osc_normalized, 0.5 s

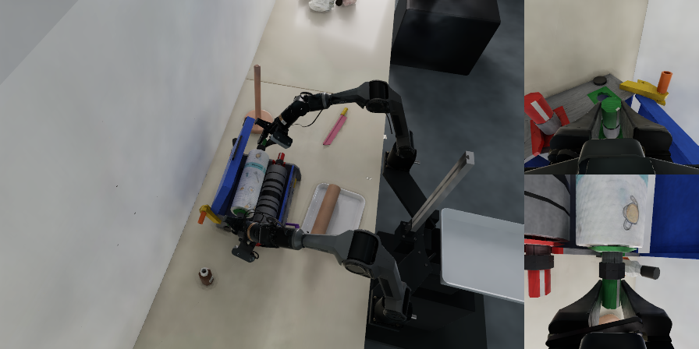R 523 -187 134, 53 26 -80, 83 2 56, 23. L 521 178 131, 57 -32 -75, 80 1 60, 23. Camera 316 639 1234, 13 -52 -84, -97 -25 0

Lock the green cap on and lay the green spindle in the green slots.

[0.081, 0.002, -0.067, 0.004, 0.049, 0.003, 1.00, 0.082, -0.003, -0.064, 0.000, 0.047, -0.002, 1.00]
